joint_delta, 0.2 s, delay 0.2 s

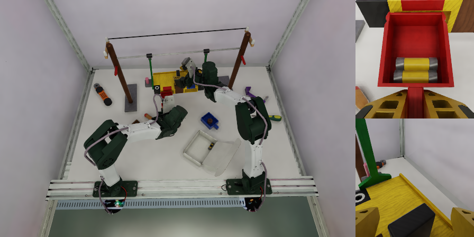R joints 23 118 85 21 -34 -10, 509 6 210, 53 83 -19, 85 -53 6, 66. L joints -50 101 58 -4 -46 -36, 363 62 111, 86 10 -50, 10 -99 -2, 13. Camera -172 10 950, 50 0 -87, -1 -100 -1

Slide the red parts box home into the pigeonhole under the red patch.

R500502501497504503501 L500501508499524500487
